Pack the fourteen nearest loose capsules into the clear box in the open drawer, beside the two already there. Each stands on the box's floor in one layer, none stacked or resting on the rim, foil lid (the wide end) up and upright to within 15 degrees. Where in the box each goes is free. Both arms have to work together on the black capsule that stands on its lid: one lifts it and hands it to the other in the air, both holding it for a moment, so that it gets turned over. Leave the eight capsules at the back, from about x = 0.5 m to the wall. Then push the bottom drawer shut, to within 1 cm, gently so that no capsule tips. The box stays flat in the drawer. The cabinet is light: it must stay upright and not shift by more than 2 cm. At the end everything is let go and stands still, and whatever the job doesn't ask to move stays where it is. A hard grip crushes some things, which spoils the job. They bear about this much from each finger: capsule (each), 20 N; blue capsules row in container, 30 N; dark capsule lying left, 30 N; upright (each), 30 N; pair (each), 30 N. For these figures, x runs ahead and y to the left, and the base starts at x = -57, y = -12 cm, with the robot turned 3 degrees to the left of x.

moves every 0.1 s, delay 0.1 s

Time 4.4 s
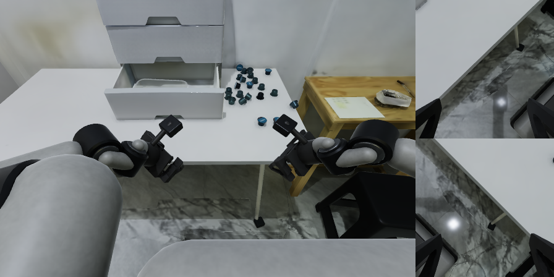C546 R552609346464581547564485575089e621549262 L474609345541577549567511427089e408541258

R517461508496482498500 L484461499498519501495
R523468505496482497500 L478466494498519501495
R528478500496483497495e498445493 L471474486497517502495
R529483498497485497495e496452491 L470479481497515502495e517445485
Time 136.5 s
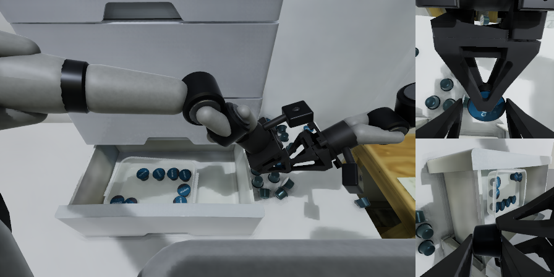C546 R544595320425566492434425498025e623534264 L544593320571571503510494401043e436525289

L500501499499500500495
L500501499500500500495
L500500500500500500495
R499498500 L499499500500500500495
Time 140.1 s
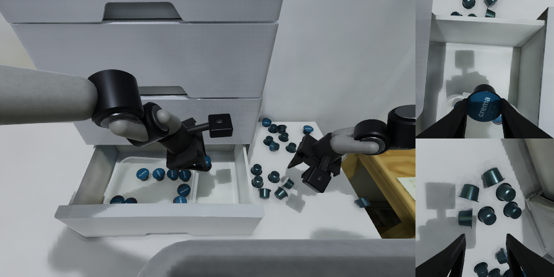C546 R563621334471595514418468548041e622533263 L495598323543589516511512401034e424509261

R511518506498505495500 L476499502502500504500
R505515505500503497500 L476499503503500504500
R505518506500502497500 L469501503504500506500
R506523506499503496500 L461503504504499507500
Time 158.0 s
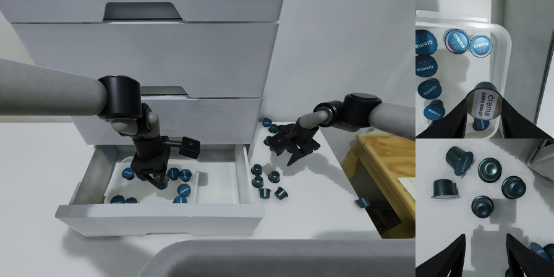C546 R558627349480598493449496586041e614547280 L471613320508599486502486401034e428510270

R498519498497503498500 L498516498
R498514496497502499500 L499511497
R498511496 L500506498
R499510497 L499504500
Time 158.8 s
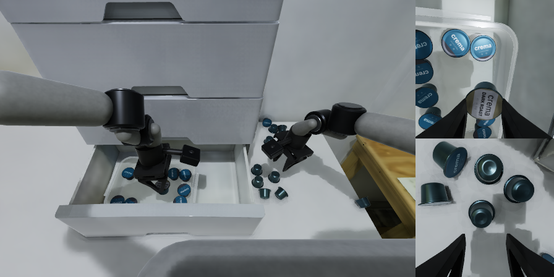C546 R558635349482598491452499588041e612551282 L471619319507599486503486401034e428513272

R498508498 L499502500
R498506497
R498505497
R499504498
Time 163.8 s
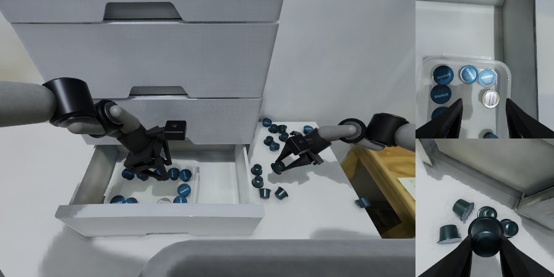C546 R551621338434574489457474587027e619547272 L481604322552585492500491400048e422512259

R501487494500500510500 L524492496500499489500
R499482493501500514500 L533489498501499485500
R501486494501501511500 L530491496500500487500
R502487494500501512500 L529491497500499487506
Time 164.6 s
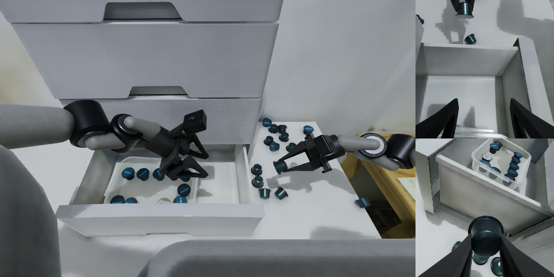C546 R548610331411544488469460587027e621549268 L503599322580560497499495400053e420520263

R499482491501500518500 L527494495499498481500
R498482490501500518500 L528492497500499480500
R497482490501499518500 L526492500501499481500
R497484490500499518500 L525493499501498481500
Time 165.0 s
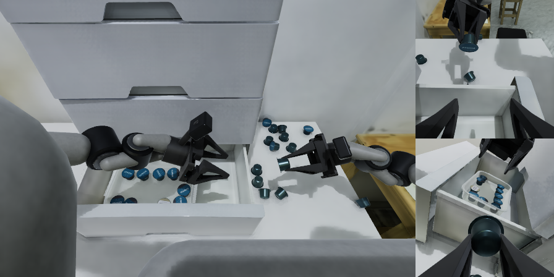C546 R547602326402515489483453586027e621554266 L515596320594533499499498400053e419530267

R496484489500499519500 L527492498500498480500
R496483489501499519500 L527493499500499482500
R497486488500500517500 L526493500500499485500
R498491493500500510500 L517494500500500491500
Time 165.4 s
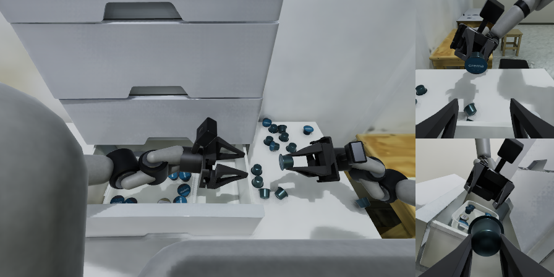C546 R546595322401489488496450586027e619560265 L525594320600509501502499400053e420541272

R499494495500499506500 L514496500500500495500
R499492496501499507500 L514496502501499496500
R499492495501500507500e499511493 L515495500501500496500
R499495496500500504500e500510492 L511496499501500497500
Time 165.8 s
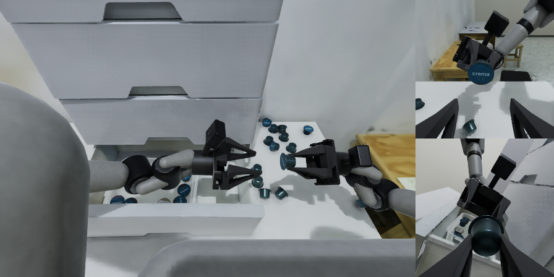C546 R545593320403480488500450587027e619564264 L531593319600502502502499400053e422547275

R500497497500499502500 L508497502e502508501
R501497499501499502500 L507498502
R501495500 L508497500
R501495500501500502500 L510496498
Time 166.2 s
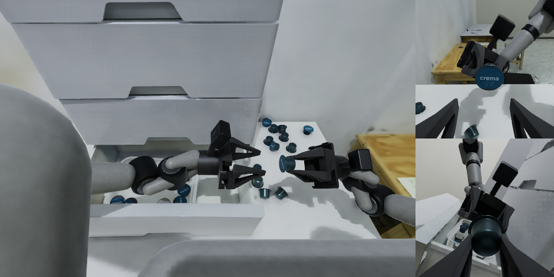C546 R545593320403477488501451587027e618566263 L533594321600502503503500400053e423550276

R501496500 L508495498
R501496500 L507496498
R501496500 L507496498
R501497500 L506496498
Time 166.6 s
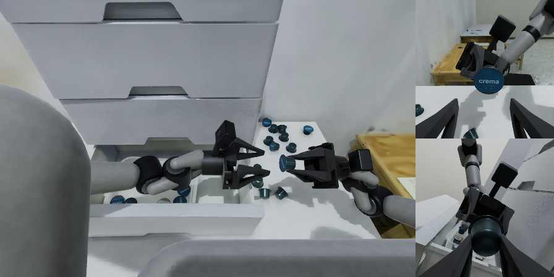C546 R545593320404476488501451587027e618567262 L535594321600502503503500400053e424550277

R500497500e501502496 L504496498
R500497500e501502496 L503496498
L502496498
L502496499
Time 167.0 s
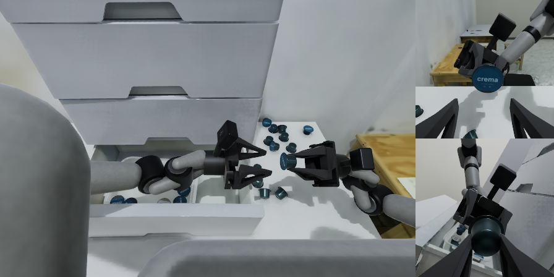C546 R545591320404475488502449586027e618568262 L536593321600502503503500400053e424551277

L502496499
L502497499
L501497499
L500498500
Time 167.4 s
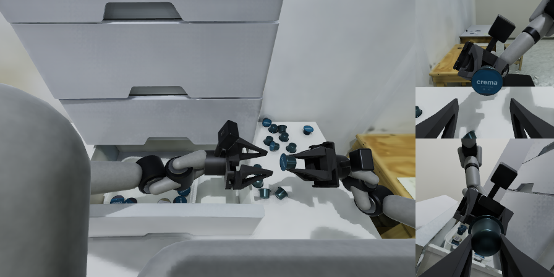C546 R545592320404475488502450587027e618568262 L536593320600502503503500400053e424551277

hold
R500498500
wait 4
L502498499
L504497499
L509495498
L513494497
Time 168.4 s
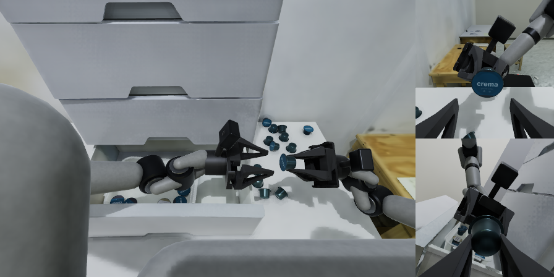C546 R545592320404475488502450586027e618568262 L537593320600502503503500400053e424551278

L511494497
L509495498
L508497498
L509497498
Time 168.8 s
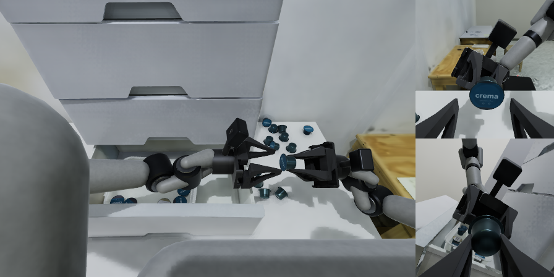C546 R545592320404475487502450586027e618568262 L541591320600501503503500400053e426552279

L508497498
L506498498500501499496
L506498498
L504499499500500500495
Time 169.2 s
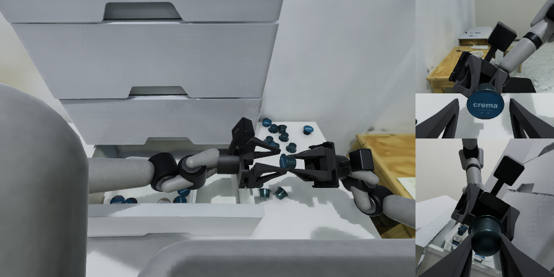C546 R545592320404475487502450586027e618568262 L543591320600500502502500400051e427553280

L502500499500500500495
L500501500500500501495
L501500499500500501495
L501501499500500500495
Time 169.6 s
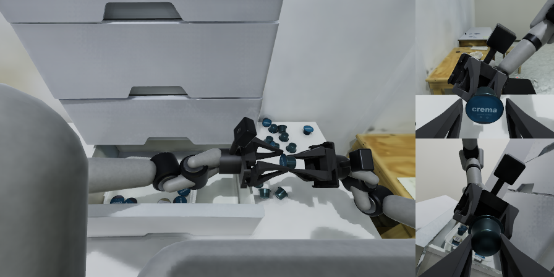C546 R545592320404475487502450586027e618568262 L544590320600500502502500400042e427553280

L500501500500500500495
L501499500500500500495
L501499499500500500495
L500499500500500500495
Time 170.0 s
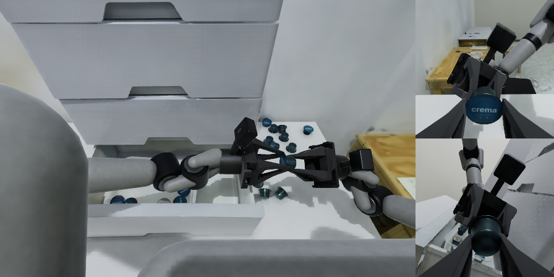C546 R545592320404475487502450586027e618568262 L544590320600500502502500400036e427553281

L500499500500500500495
L500499500500500500495
L500499500500500500508
R500499500500500500515
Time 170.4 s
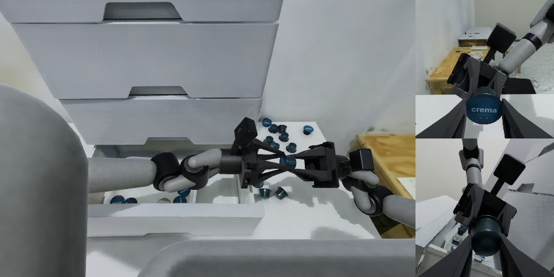C546 R545592320404475487502450586027e618568262 L544590320600500502502500400035e427553281

R500499500500500500515
R500499500500500500509
hold
hold
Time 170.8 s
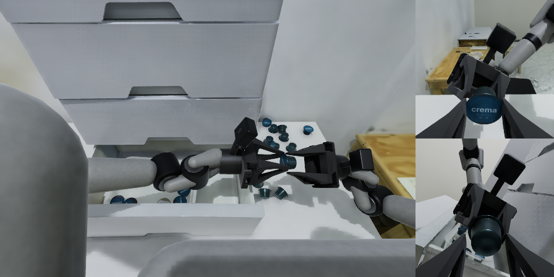C546 R545592320404475487502450586040e619567261 L544590319600500502502500400035e427553280

hold
R504500501500501499500 L497500500500500501500
R508501501500501498500 L493500500500500503500
R517504502500502495500 L484501500500500507500
R523506503500502492500 L476501502500500510500
R531510503500503488500 L468501502499501513500
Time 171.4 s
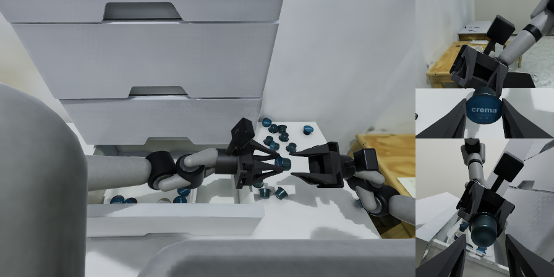C546 R550593320402482489500450587040e620564261 L539592319600508502502500400035e425547278

R534512502500504485500 L463503503499501516500
R523507502501503490500 L475501502500500511500
R521507502501503489500e506486495 L475500503500500511500
R525509502501504486500e507480494 L470503499498501515500
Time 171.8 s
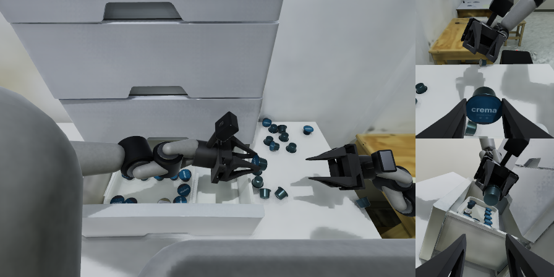C546 R560598321400498493495449586040e623557260 L528594319596526500501498400035e421536273

R521509500499504489500 L474501503500500512500
R520511499499504489500 L473499504500500511500
R525514500499505485500 L469503499498502515500
R522509501499504488500 L474500502500500512500
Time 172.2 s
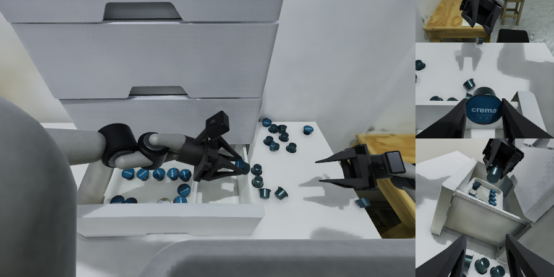C546 R568603320401517498490451587040e625550259 L516596319589545498500496400035e420527268

R522507502500504488500 L475499503500500511500
R526511502500505485500 L470502499499501515500
R522507502500504488500 L474501501500501512500
R523507503500504487500 L474499502500501512500e497490487
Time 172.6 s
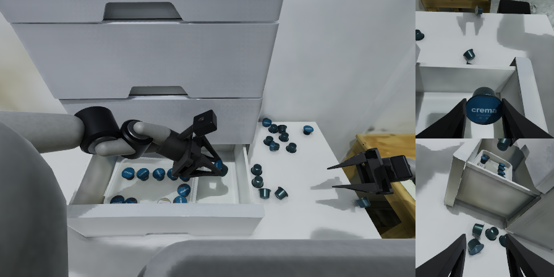C546 R577607320406534502486454588040e625542259 L505597321580560499501496400035e419520262

R526510503501504484500 L469503500499501515500e498489487
R521505503501503488500 L475501502500500511500
R520503503501503489500 L474502501499500512500
R525509502501505485500 L467503501499501516500
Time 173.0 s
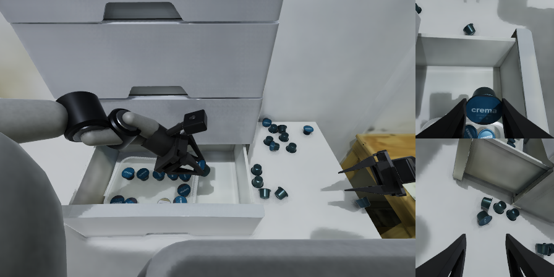C546 R585612321413549506482457588040e625536259 L497599320570571496500494400035e419517259

R519505502500503488500 L476501501500501511500
R517503502500503489500 L475501502500500512500
R521509500500504485500 L467504501498501517500
R517505499500503489500 L477500502499500511500
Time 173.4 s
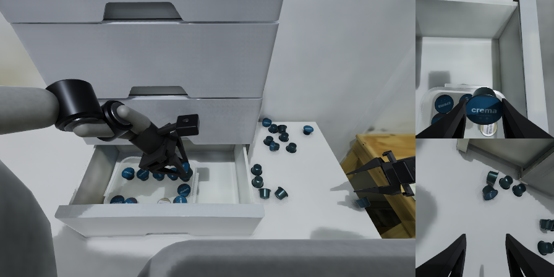C546 R594617321427567511477461589040e624529258 L485601320551586493500492400035e419514256

R518503501501503489500 L476499502500500511500
R522508501501505485500 L466503501499500516500
R517505500500504489500 L475501502499500511500
R517503501500503489500 L476500503500500511500
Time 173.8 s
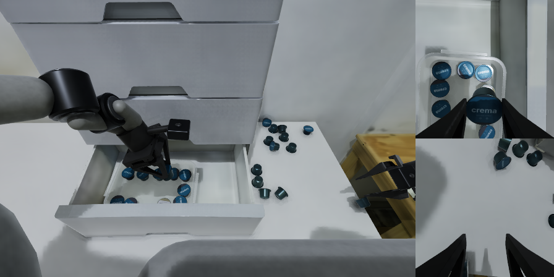C546 R602620322440579514475464590040e623522258 L475602320537593492501491400035e420511255

R522508501500504485500 L467503501499501516500
R516504500500503490500 L477501502499501511500
R516504500500503490500 L481504502499500510500
R523508500501504485500 L475510500499500513500
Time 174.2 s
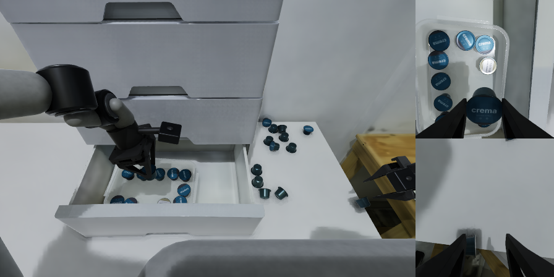C546 R609623322455588517473469591040e622519258 L465604320520597491501490400035e421511256

R525512500500505483500 L476519499499500512500
R520511501500504486500 L483522500499500508500e497511509
R510507500500502492500 L492515500499500504500e497509507
R505509499500501495500 L496515497
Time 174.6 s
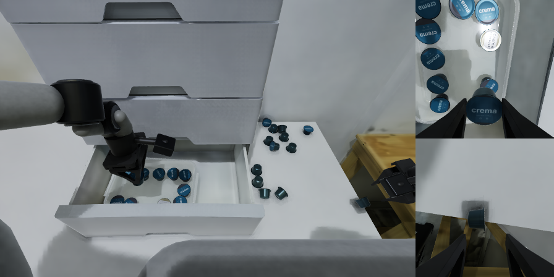C546 R617628323475595519472474592040e621517257 L457612320508599489503489401035e421513258

R504512500500502496500 L498515497
R502513500500502497500 L499516497
R498509501 L498511498
R497508501 L498505500
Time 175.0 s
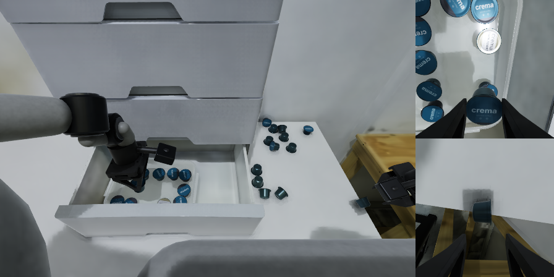C546 R620632323480596519473476593040e622518258 L458617319508599489502489401035e420515260

R498508502 L498503501
R497508503 L498504500
R500507503 L499504500
R500505502 L499504500
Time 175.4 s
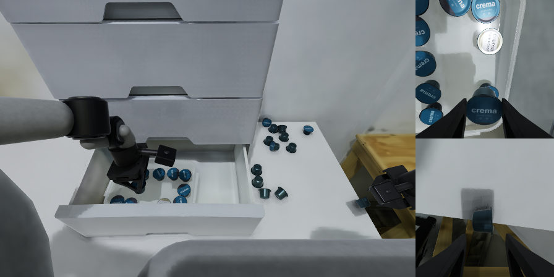C546 R618635323479596519472475593040e623521258 L458618319508599489502489401036e420516261

R500506501 L498502500
R500506501 L498500500
R501504501 L498500500
L498500500
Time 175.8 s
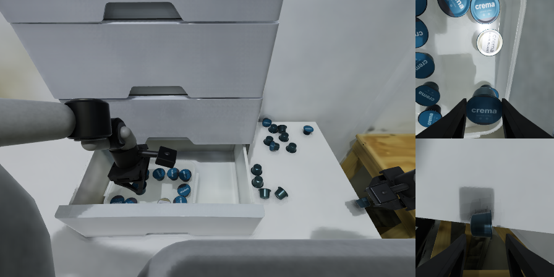C546 R617637324479596520472475593040e623523258 L458619319508599489502489401036e420517261

L498500500
L498500500
hold
hold
hold
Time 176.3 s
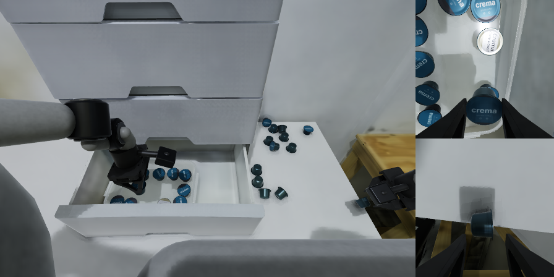C546 R618638324479596519473475593040e623524258 L457619319508599489503489401036e420517262

hold
R500501500500499499500 L500502500
R500503500 L501505500
R500508500500499500500 L503513498
R500513500500498500500 L505519497
R498514500 L504522495
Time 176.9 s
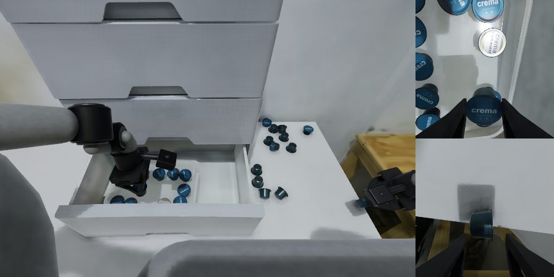C546 R619641324481596520470475592040e624527258 L458624319508599490503490401036e420519263

R495512500 L504520496500500499500
R497508501 L503514498
R500505500 L502511499
R500502500 L502509500
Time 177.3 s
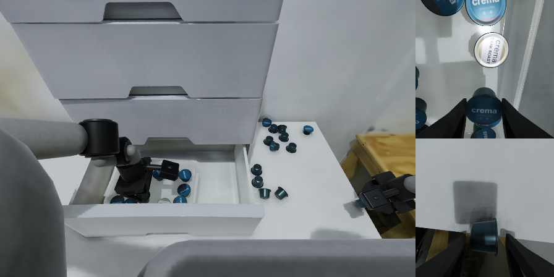C546 R617644325480596519470475592040e625531259 L458631318508599490503490401036e420523266

R499502500 L503508499
L503505499
R500501500500500500495 L502504500
R501500499499500500495 L501505500
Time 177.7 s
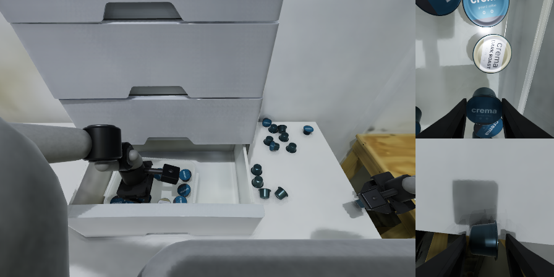C546 R617645325480596519470475592039e625532259 L458634317508599490503489401036e420525267

R500500499499500500495 L502506499
R499499500500500501495 L503505499
R499499500500500501495 L503504500
R499499500500500500495 L502501500500501499514
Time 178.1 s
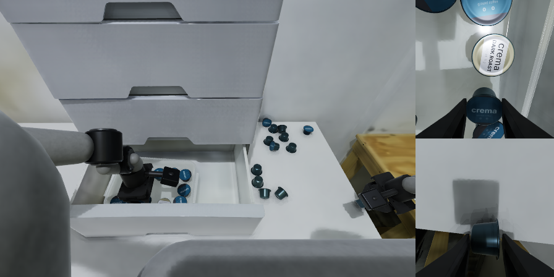C546 R618645325480596519470476592032e625532259 L458636317508599490503489401036e420526268

R499499501500500500495 L502500500
R499499500500500500495
R499500500500500500495 L501499501500500500495
R500500500500500500495 L501498501
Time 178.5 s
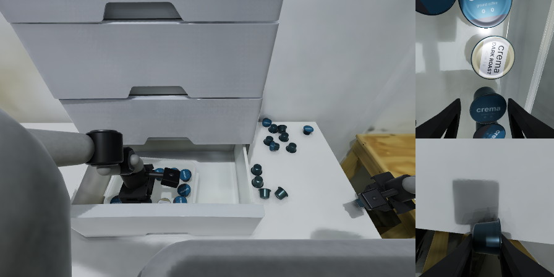C546 R618645325480596519470476592025e625532259 L459637317508599490503489401047e420526268

R500499500500500500495 L501498500
R499499500500500500495 L501498500
R500500500500500500508 L501498501
R501500499 L501498501
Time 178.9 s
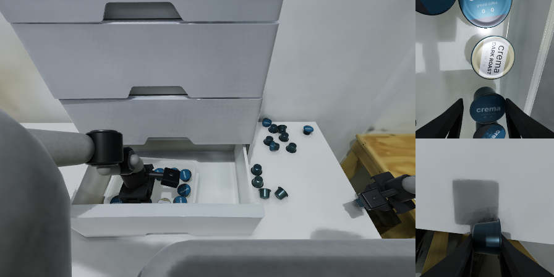C546 R618645325480596519470476592025e625532259 L459637317508599490503489401043e420526268

hold
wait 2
R500495499500499501500 L501495500
R501491499501498501500 L501492500500501498500
R499481499502495502500 L500482502500501496500
